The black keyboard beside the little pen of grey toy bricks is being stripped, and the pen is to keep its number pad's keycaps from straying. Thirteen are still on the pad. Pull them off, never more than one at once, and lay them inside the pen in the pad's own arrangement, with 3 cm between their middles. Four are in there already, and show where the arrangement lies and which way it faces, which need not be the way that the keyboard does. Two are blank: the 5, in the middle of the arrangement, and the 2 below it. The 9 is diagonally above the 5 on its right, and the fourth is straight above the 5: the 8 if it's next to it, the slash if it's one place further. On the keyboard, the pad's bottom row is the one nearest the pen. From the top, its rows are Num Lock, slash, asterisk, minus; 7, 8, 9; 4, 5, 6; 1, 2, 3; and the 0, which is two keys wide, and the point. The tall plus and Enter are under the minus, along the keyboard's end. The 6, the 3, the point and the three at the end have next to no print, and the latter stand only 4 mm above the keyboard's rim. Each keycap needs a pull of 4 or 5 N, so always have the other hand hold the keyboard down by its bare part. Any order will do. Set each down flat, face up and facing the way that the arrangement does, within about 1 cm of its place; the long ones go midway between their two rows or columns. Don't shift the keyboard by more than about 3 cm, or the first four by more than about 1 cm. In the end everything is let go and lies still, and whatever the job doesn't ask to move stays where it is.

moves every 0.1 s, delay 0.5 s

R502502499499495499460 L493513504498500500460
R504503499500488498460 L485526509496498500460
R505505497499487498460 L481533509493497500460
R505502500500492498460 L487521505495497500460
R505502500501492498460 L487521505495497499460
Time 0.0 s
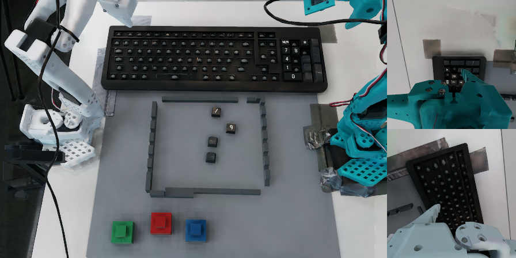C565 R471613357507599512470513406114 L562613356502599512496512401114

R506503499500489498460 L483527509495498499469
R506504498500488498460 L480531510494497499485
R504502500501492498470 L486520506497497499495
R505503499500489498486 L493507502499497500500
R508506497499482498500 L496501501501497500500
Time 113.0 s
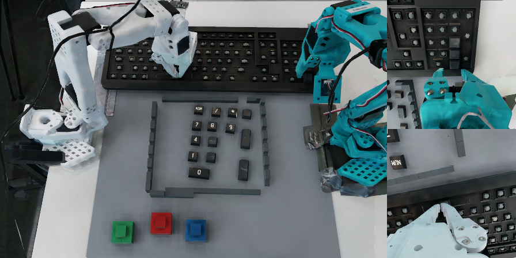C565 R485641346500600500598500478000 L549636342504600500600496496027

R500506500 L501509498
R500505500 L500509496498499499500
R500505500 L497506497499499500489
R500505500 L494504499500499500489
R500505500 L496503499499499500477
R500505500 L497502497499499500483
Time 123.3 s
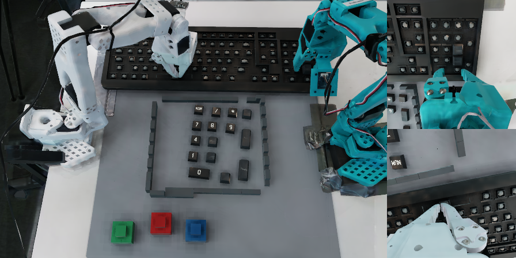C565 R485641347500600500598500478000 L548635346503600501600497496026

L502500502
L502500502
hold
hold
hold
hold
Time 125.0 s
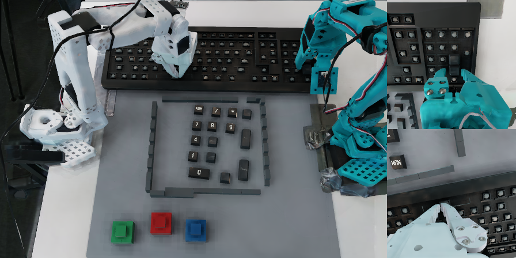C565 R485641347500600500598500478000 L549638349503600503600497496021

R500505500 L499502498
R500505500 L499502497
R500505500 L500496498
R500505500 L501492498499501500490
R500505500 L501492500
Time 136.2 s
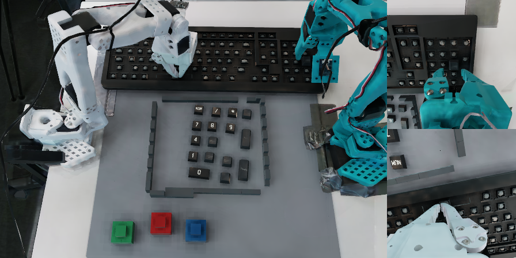C565 R485641347500600500598500478000 L550635352503600502600497495027

R500505500 L496503497499499500477
R500505500 L498503497499499500482
R500505500 L499502497499500500486
R500505500 L499502497498500500486
R500505500 L499502497498500500486
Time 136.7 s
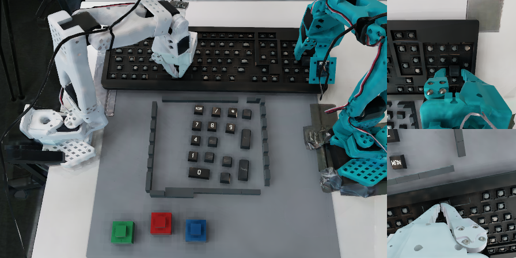C565 R485641347500600500598500478000 L549638354503600504600497496021

R500505500 L499502497
R500505500 L499502497
R500505500 L500496498
R500505500 L501492498499501500490
R500505500 L501492499
R500504500 L501491499
R500503500 L501489499
R500502500 L501489499
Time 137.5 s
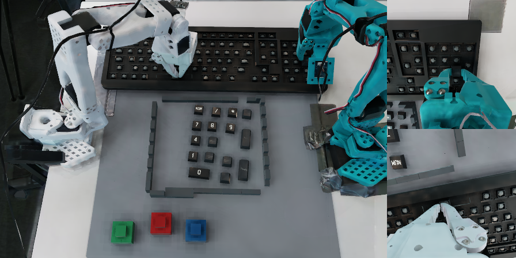C565 R485641347500600500598500478000 L549638354503600504600497496015

R500501500 L500490502
R500501500 L500489503
R500501500 L500490504
L500493503
L500496503
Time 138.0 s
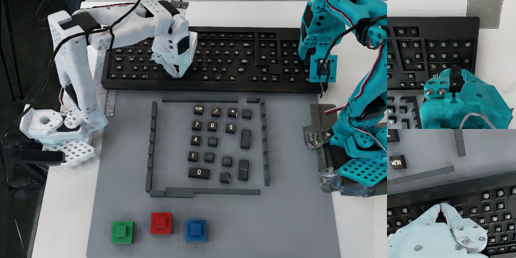C565 R485641347500600500598500478000 L549636352504600500600496495015

L500496503
L500496503
L500496503
L501497502
L500498501
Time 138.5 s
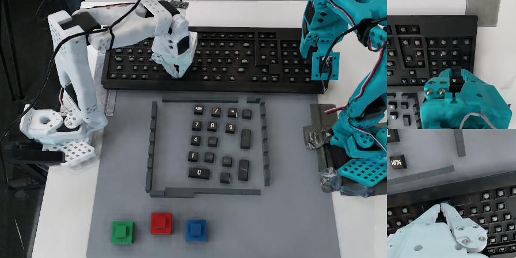C565 R485641347500600500598500478000 L549633352504600500600496495015

hold
hold
hold
L490499489
L480498478500501500490
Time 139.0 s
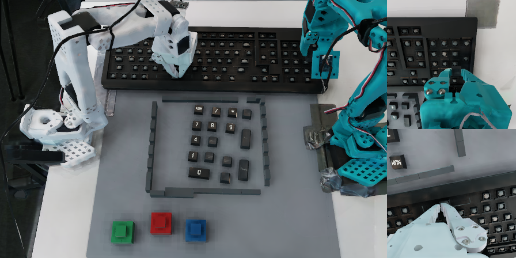C565 R485641347500600500598500478000 L549633353504600501600496495015

L486500482
L486501483
L480501475499501500490
L476501472
L476501473500500500490
L476502472
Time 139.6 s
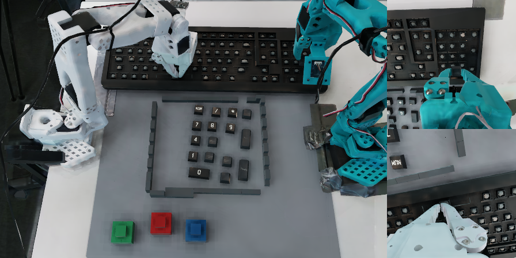C565 R485641347500600500598500478000 L545631349503600503600497493015

L478502472500499500490
L478502472499500500490
L477501472
L477501472
L477504473500499500490
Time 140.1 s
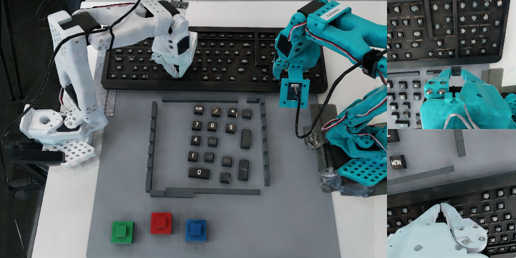C565 R485641347500600500598500478000 L534631337502600503599498490015

L478506472
L478507473499500499490
L486505484
L491509489
L491513489500501500490
